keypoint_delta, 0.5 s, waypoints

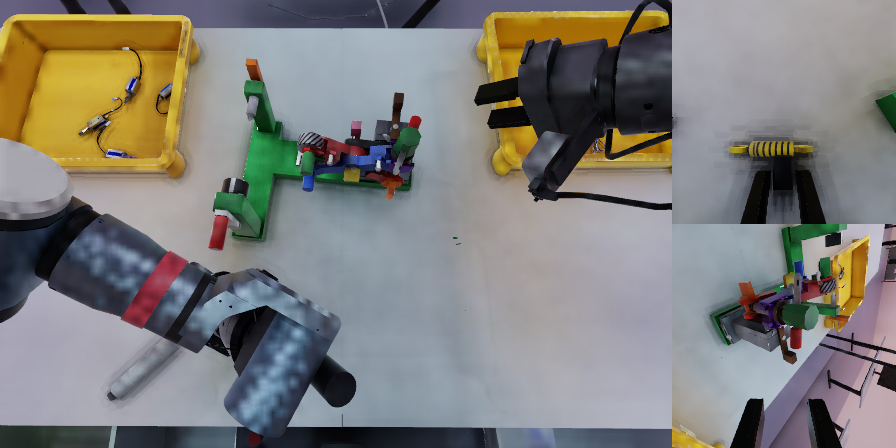R 178 371 254, -69 67 29, -62 -74 24, 29. L -161 588 51, -45 84 29, 54 0 84, 14. Camera 602, 0 96 29, 100 0 0

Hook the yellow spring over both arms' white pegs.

R500500500503504498497497501 L500413500493500489508500512
